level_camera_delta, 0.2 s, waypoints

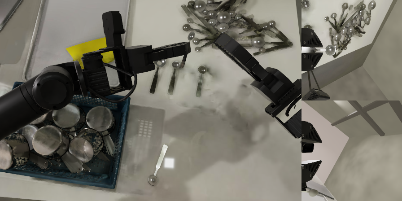R 156 507 313, -75 -26 60, 10 86 50, 37. L 85 603 352, 81 40 43, 57 -72 -40, 12. Camera 782, 0 95 33, 100 0 0

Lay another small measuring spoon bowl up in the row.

R512501497500500500502 L509525496500496518488
